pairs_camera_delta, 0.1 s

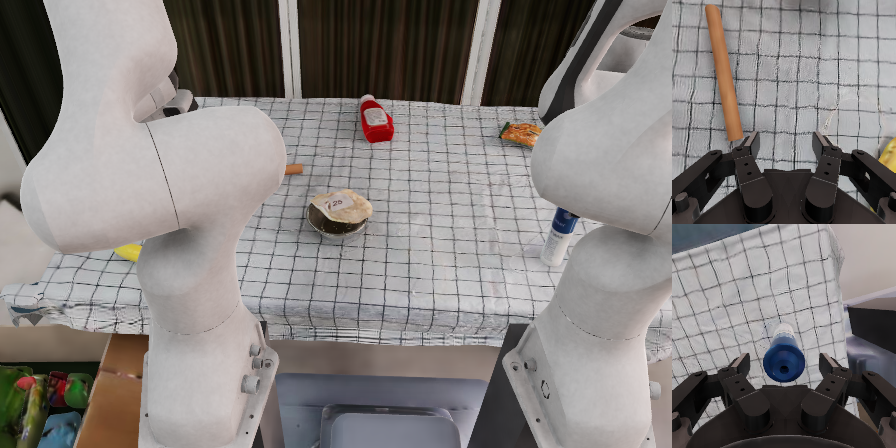R 450 -49 1091, 0 71 70, -31 67 -68, 80. L -316 -105 1270, 32 70 64, -4 68 -73, 60. Camera 903, 0 -71 -70

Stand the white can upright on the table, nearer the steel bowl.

R: position x=+0 y=+0 z=+0 rotation rx=+0.0 ry=+0.0 rz=+0.0 grip=+1 | L: position x=+20 y=-24 z=+27 rotation rx=+1.0 ry=-5.3 rz=-1.8 grip=+1
